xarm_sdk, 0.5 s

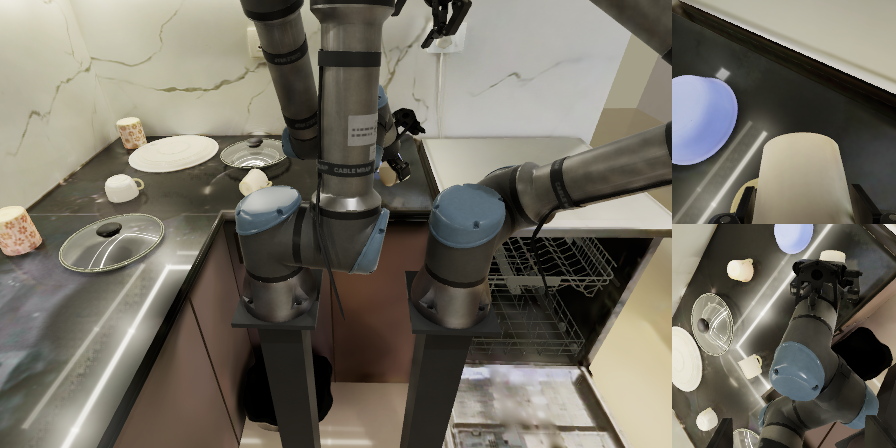R 251 -76 456, 33 42 -85, -59 -61 -53, 88. L 439 -84 69, 49 -26 -83, -75 -61 -25, 66. Camera -560 5 579, 82 7 -57, 7 -100 -3
right.set_servo_cartesian([251.2, -76.0, 456.3, -148.0, 2.6, -42.0])
right.set_gripper_position(849)
left.set_servo_cartesian([438.9, -83.5, 68.5, -163.0, -29.8, -59.3])
left.set_gripper_position(640)

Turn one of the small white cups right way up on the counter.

right.set_servo_cartesian([251.2, -76.0, 456.3, -147.9, 2.7, -42.0])
left.set_servo_cartesian([440.1, -83.0, 105.8, -184.2, -27.0, -35.3])
left.set_gripper_position(256)
